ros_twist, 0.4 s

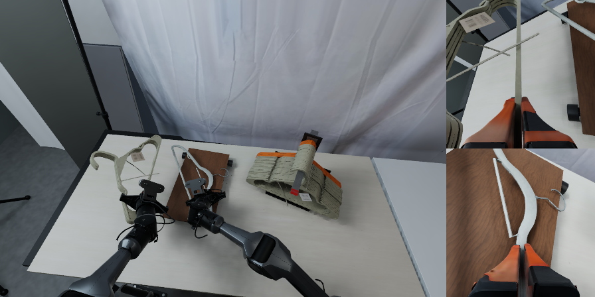R 417 133 58, 74 -6 -67, 18 -94 29, 5. L 321 356 172, 75 38 -55, 5 -85 -52, 6. Camera -95 46 946, 66 4 -75, 9 -100 2

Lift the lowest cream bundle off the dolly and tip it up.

right_twist: {linear: {x: -0.006, y: -0.014, z: 0.001}, angular: {x: -0.46, y: 0.05, z: 0.19}}
right_gripper: {position: 0.000}
left_twist: {linear: {x: 0.000, y: 0.000, z: 0.000}, angular: {x: 0.00, y: 0.00, z: 0.00}}
left_gripper: {position: 0.000}
